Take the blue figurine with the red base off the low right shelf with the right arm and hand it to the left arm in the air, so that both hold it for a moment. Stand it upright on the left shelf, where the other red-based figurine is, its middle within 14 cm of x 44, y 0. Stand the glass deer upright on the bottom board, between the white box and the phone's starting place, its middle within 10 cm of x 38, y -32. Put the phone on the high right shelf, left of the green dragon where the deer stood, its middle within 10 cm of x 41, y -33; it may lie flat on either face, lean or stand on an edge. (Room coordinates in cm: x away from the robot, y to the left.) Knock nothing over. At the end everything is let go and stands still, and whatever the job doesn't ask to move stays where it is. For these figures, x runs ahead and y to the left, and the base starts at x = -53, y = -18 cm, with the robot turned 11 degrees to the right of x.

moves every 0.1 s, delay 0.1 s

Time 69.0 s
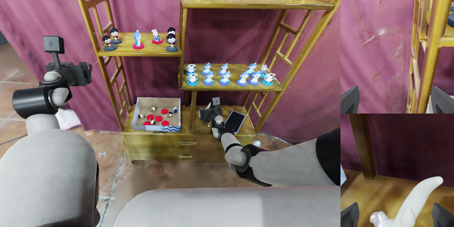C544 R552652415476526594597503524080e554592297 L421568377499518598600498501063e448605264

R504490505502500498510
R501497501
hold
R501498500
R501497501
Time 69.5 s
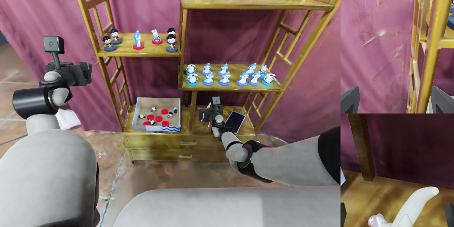C544 R552650416476525594597501524089e555591298 L421568377499518598600498501063e448605264

R502498500
hold
R503500494
R502499493
R499502484
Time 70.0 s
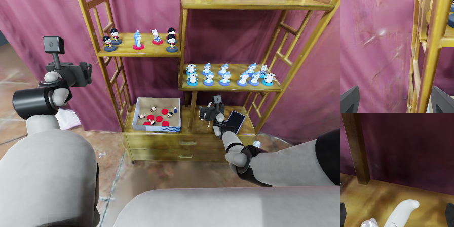C544 R556647416479523595597497522089e553596292 L421569376499518598600498501063e448605264

R496504473495499500500
R501497465493499499500
R502499469493499500500
R507504469492502500500
R511503468490504499500
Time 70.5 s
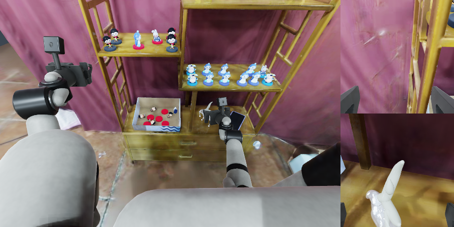C544 R559647403480533592598499522089e549608275 L421569377499518598600498501063e448605264

R516498467491505499500
R508501479494503500500
R511502482494503500500
R518501479492504500500
R525496477492506499500
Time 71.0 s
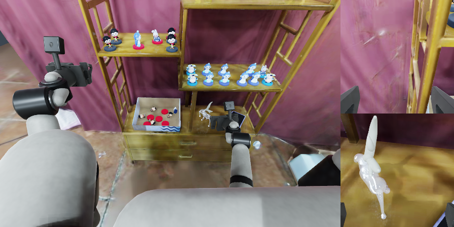C544 R568646392489545589599499513089e547612265 L421569377499518598600498501063e448605264

R524498482494506500500
R523501486496505500500
R519502489497504500500
R514501491498503501500
R510500494498502501500
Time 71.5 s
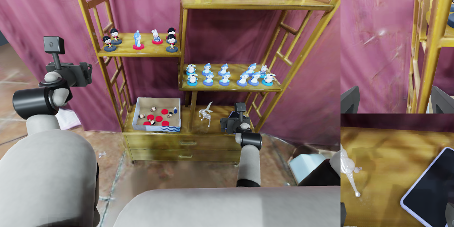C544 R579646386497551586600498505089e548613263 L421569377499518598600498501063e448605264

R508501495499502501500
R506500497
R507500498500502501500
R506500498
R505499499e505500499
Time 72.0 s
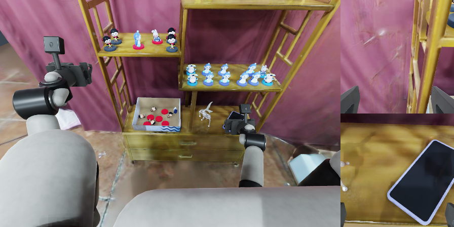C544 R583647384500552585600498501089e548613262 L421569377499518598600498501063e448605264

R506499499500501501500
R505498500
hold
hold
R498500500
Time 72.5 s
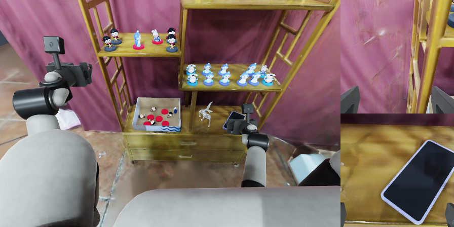C544 R586646384501552586600498501089e549613262 L421569377499518598600498501063e448605264

R498500500
hold
hold
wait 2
Re513501495
Re528501491
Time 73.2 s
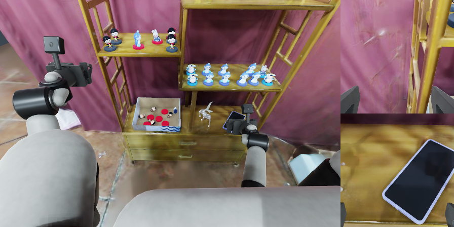C544 R586647384500552586600500500089e552613262 L421569376499518598600498501063e448605264

Re536500489
R498499500e538498491
Re541495492
R501502498e516498496
R501503497e519497496
